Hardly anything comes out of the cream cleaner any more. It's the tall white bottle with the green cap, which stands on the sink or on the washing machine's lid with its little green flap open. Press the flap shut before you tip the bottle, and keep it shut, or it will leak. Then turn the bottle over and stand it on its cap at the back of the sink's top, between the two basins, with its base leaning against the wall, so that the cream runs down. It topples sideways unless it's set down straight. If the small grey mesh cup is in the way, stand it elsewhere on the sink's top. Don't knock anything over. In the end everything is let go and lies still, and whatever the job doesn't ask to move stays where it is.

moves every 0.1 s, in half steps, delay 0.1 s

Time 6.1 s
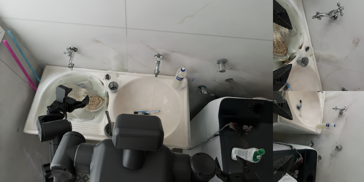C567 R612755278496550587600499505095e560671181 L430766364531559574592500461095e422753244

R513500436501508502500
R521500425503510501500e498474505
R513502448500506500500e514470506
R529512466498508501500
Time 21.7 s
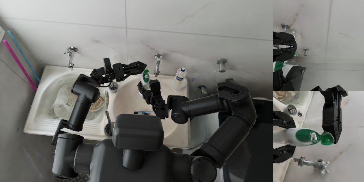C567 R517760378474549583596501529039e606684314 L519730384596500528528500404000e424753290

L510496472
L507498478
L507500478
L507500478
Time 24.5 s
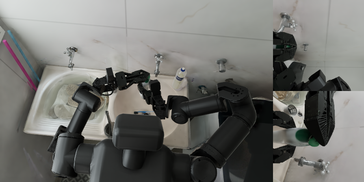C567 R517760378474550583596501529039e606684314 L523731372596499527527501404000e421754282

hold
L469502494500500500515
L441500486500500500515
L430502488500498500513
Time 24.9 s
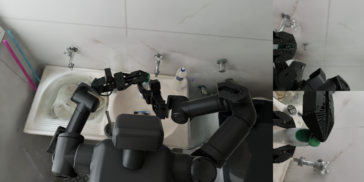C567 R517760378474549583596501529039e606684314 L519731371597499526526501403005e419754280

L435518489500498500539
L438536490500500500535
L439548492498498501525
L460532497498498501510
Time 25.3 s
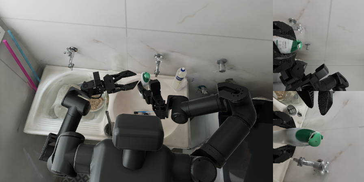C567 R517760378474549583596501529039e606683314 L505736368596498526526502404044e413752272

L481544499499498498519
L491560500500500496518
L495580498497500495513
L496550500498500496506
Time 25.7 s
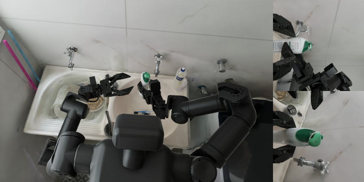C567 R517760378474549583596501529039e606684314 L502745368596497526527503404060e414753269

L499550498497500495517
L500560500500500496516e533514494
L502574499497500495512
L501546502497498495506
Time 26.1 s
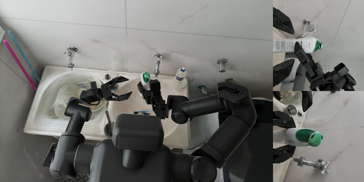C567 R517760378474549583596501529039e606684314 L502757368596494526526502404075e418755267

L502540504498498496517
L501536502501500497516
L501536502499500498513e501500511
L499526503501500497506e496498514
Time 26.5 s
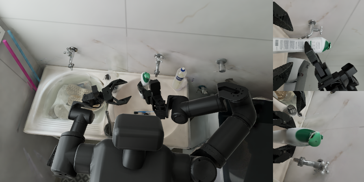C567 R517760378474549583596501529039e606684314 L502766367596492527527500404090e422756267

L500524500
L501520502
L501512502
L501510502
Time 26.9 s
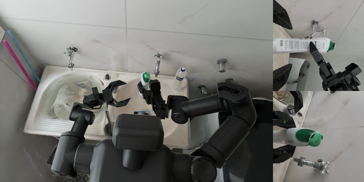C567 R517760378474549583596501529039e606684314 L502770368596491527527500404094e422756269

L501510502
L501510502501500497500
L501510502e492496511
L503508501e487496509
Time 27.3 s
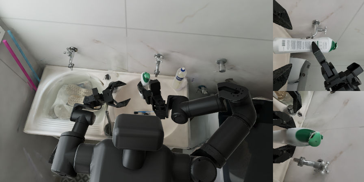C567 R517760378474549583596501529039e606684314 L502772368596490527527501404094e423756270

L500504500
hold
hold
hold
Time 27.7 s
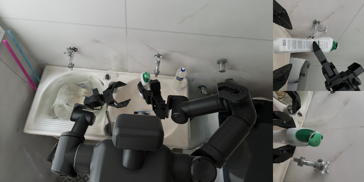C567 R517760378474549583596501529039e606684314 L502773368596490526527501404094e422756271

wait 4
L528498510
L553496519498498501500
L564490518
L552488513
L542490511e506500520
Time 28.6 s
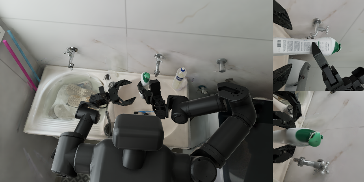C567 R517760378474549583596501529039e606684314 L511773371596491528528500404094e425757274

L524496507e492496515
L520498503501502502491
L519500506499500503491
L521498505499500503492
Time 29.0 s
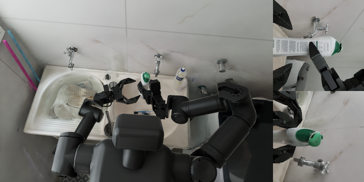C567 R517760378474549583596501529039e606684314 L516772373596491528528500404092e426757277

L520494503500500500495
L518492504
L515494503e493496513
L513498502e490494515
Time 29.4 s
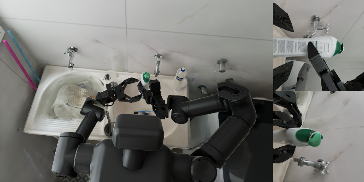C567 R517760378474549583596501529039e606684314 L520771374596492528528499404085e427757278

L512502501
L513500502
L508498502500500500460
L506498499500500500460
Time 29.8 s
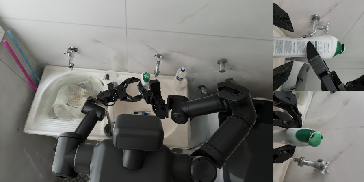C567 R517760378474549583596501529039e606683314 L521771375596492528528500404083e426756280

L504498498500500500460
L504498498502500499464
R495500496 L502496499502500499474
R495500496 L502496499500500500475
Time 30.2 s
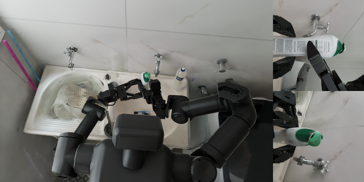C567 R518760378475549583596501529039e606683314 L522771374596492528528500404054e426756280

R495500496 L502496499500500500475
R495500496 L502496499502500499475
R495500496
R495500496
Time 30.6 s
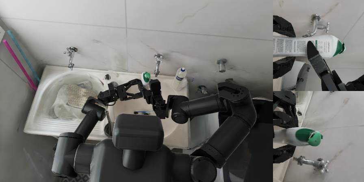C567 R518760378475549583596501529039e606683314 L522772374596493528528500404053e426756280

R495500496
R496500497
R496500497
R495500496
R495500496
R496500497
R496500497498498501537
R496500497498498501537
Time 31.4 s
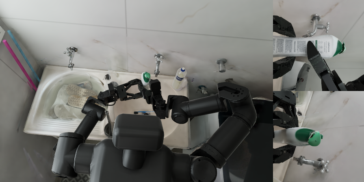C567 R518760378474549583596501529042e607683314 L522771374596493528528500404053e426756280

R501500497500500500530
R505504502499502498513
R505506502
R503504501
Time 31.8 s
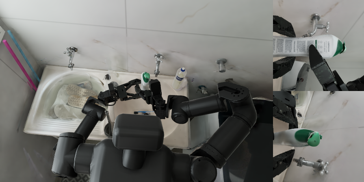C567 R517759378473549583595502530075e607683314 L522771374596492528528500404053e426756280

hold
hold
R508488477500500500510
R513478461500500500510
R515476460500500500508
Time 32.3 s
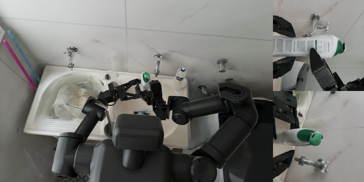C567 R518758375474550583595501530079e608683313 L522771374596492528528500404053e426756280

R509484479
R508486482500500500510
R509486479500500500510
R507486480500500500508
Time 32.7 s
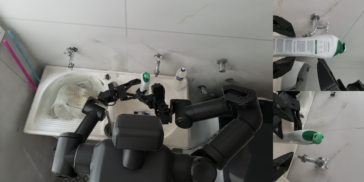C567 R520754369473550582595502530091e611681309 L522771374596492528528500404053e426756280

R508488485
R507490487
R506492490
R504492491
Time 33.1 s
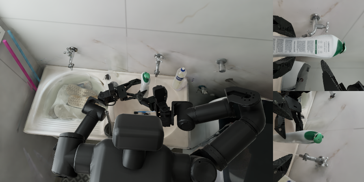C567 R521753367473550582595501530094e613680308 L522771374596492528528500404053e426756280

R504492491
R504492491
R504494491
R503496494
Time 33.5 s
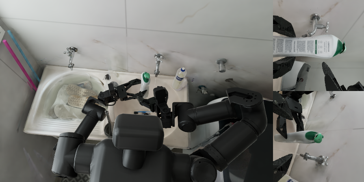C567 R521752365473550582595501530094e614680307 L522771374596492528528500404053e426756280

hold
hold
hold
R519494497 L487496509512492510490
R537490494 L473494517525486516490
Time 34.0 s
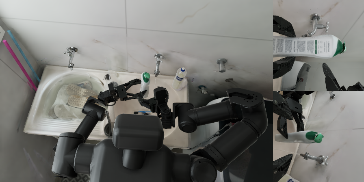C567 R522751364473550582595501530094e616679304 L521771375595494530530504405053e425756279

R546486493 L465488519530484518490
R547484495 L467490518528482519490
R546484496 L468488517528482519490
R547484495 L468488517531484520490
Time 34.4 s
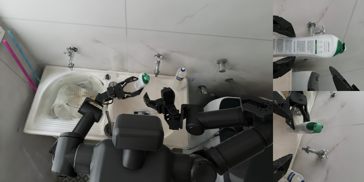C567 R530750362473550582595501531094e623677294 L516770379592499540539526412053e422755277

R547484495 L467490518531484520490
R547482495 L467490518529484521490
R530486500 L467488515527484522490
R512490505 L469486514529486521490
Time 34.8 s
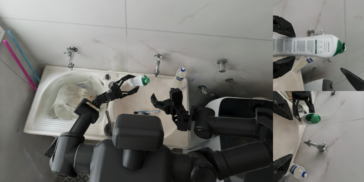C567 R539747361473550582595501530094e629677281 L509768383586502551543550425053e418754274

L469488514528486523490
L471490513528486526490
L473488512526488527490
L472490511524488528490
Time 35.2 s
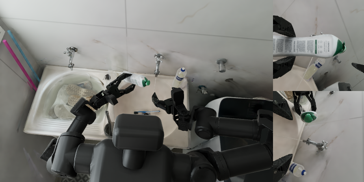C567 R540747361474550583595501530094e630677279 L504767385580506560538572442053e414753271

L472488511526488527490
L473486510526490527490
L474488511524490528490
L474486511524488528490
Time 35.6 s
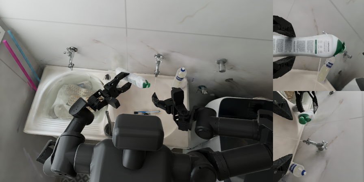C567 R539747361473550583595501530094e630677279 L498766388573511567525587458053e411752268

L474486511524488528490
L474486511526488527490
L474488514525490530490
L475492513523490531490
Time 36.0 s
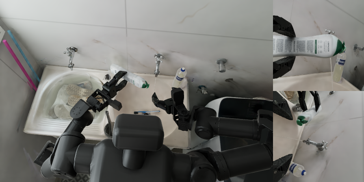C567 R539747361473550583595501530094e630677279 L493764390564513575508597476053e409751266

L475490518521490532490
L476492519519492531490
L477490524520492533490
L475488529520492533490
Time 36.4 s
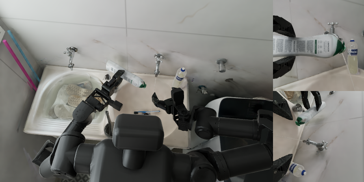C567 R539747361473550583595501530094e630677279 L488765394555517581485598490053e408750266

L476488531518494533490
L475490534517492536490
L474490537517492536490
L475492534516492534490
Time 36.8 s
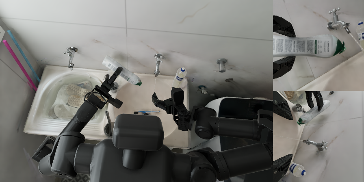C567 R539747361473550583595501530094e630677279 L482765400545521587457590500053e407749271

L471492536516492534490
L474492537516492534490
L473494535517492536490
L474494532517494536490
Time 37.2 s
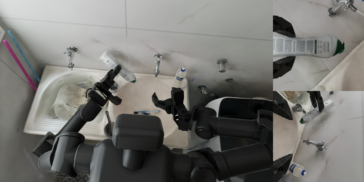C567 R539747361473550583595501530094e630677279 L478765406536523591437578505053e406748275

L477498528514496535490
L477500526513498536490
L478504523511498537490
L479506520510498540490
